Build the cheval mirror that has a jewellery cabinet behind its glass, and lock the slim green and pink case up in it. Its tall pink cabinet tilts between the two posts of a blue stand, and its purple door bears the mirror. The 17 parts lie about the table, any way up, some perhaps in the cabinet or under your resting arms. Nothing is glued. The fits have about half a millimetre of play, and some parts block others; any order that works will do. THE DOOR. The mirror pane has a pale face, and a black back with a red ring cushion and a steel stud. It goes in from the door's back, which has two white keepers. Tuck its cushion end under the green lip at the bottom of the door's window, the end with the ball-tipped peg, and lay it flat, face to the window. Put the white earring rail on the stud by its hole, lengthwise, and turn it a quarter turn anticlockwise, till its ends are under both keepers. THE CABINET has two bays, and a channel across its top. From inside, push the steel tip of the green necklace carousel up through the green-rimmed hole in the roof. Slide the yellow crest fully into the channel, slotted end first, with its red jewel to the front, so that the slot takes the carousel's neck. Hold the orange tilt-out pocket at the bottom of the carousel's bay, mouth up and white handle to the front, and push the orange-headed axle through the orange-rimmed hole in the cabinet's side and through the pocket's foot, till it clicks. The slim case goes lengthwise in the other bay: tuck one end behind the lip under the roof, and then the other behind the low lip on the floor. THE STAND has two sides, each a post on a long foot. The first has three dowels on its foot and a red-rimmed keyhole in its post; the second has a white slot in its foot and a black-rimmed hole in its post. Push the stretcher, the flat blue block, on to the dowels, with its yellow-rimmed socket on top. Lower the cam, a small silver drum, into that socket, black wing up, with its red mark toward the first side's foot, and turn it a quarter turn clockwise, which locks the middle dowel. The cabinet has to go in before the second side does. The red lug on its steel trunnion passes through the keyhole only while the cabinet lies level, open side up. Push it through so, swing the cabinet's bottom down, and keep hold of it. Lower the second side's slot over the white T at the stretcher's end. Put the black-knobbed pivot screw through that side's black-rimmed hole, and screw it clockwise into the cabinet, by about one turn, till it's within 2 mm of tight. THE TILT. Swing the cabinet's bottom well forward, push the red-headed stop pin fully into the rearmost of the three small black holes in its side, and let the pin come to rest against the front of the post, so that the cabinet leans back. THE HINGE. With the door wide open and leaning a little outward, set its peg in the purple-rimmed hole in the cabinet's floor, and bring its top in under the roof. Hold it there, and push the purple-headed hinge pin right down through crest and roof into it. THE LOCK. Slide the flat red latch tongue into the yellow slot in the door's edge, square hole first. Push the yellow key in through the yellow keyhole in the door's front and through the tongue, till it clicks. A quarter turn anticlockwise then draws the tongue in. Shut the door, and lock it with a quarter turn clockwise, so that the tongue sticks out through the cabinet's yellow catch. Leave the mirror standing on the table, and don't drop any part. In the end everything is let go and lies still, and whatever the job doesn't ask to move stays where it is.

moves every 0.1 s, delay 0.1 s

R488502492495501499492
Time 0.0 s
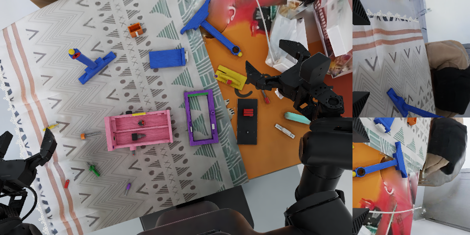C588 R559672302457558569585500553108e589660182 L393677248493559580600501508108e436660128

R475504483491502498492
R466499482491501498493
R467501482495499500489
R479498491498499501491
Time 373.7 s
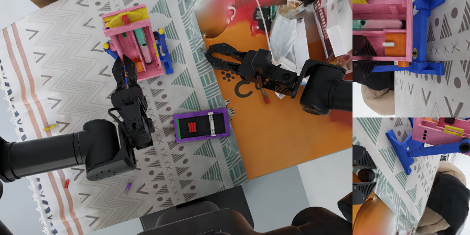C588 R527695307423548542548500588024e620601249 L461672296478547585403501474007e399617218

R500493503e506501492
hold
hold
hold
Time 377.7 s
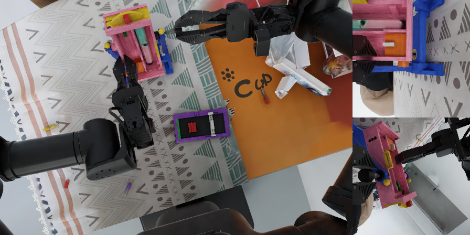C588 R499659311402518494482429569024e597608267 L462672296478549584403500475007e399617219

hold
hold
R501501500
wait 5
R499500499
R497500499500500499490
R495500499
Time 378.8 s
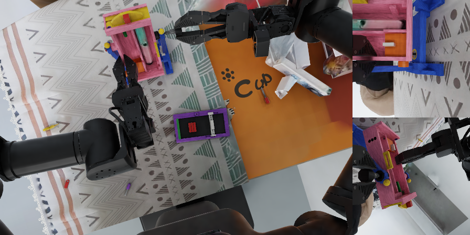C588 R499659310402519494482430569024e598607267 L462672296478549584403500475007e399617219

R495499498
R495500498
R495499498
R496499499
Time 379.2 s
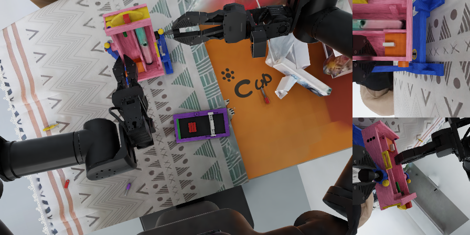C588 R498659310402520494482430569024e598607267 L462672296478549584403500474007e399617219

R497500499
R498500499
R498500499
hold
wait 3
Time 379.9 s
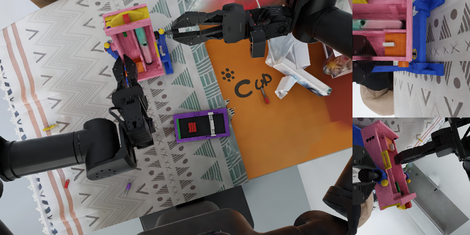C588 R497659310402520494482430569024e598607267 L462672296478549584403500474007e399617219

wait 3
R497500499
R495500499500501499490
R495500499
R497500499
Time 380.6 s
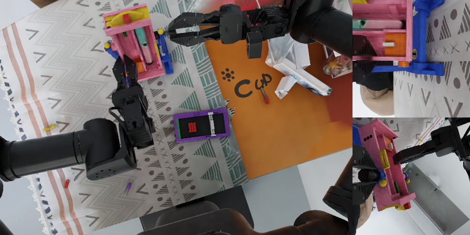C588 R495659309402520494481430569024e598606267 L462672296478549584403500474007e399617219

R497500499
R497500499
hold
hold
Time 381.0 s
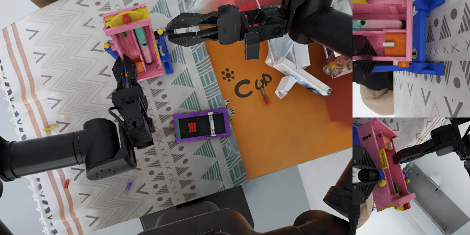C588 R494659309402520495482430569024e598605267 L462672296478549584403500474007e399617219

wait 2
R500500500492500497490
R500500500485500495490
R500501499482500495490
R500501499482500495490
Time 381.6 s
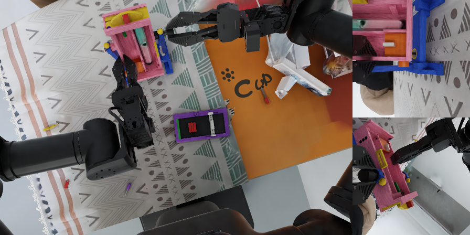C588 R494659309403524491478444580024e598603267 L462672296478549584403500474007e399617219

R499501499482500495490
R499501499481500495490
R500501499481500495490e506497497
R500501499481501495490e506497497
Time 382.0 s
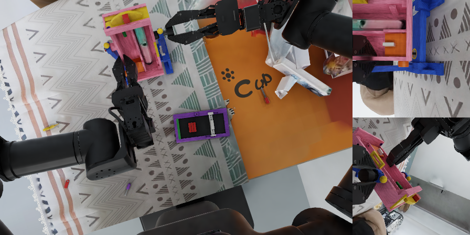C588 R494659309405527483475469592024e599601267 L462672296478549584403500474007e399617219

R500500499481501495490
R500501499482500495490
R500501499482500495490
R499501499481500495490
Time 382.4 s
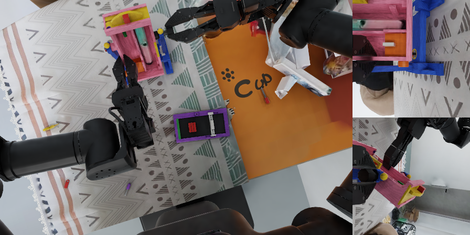C588 R494659309407528477475497597024e600599267 L462672296478549584403500474007e399617219

R499500499481500495490
R499500499482500495490e497499502
R499500499482500495490e496501502
R499500500481500495490
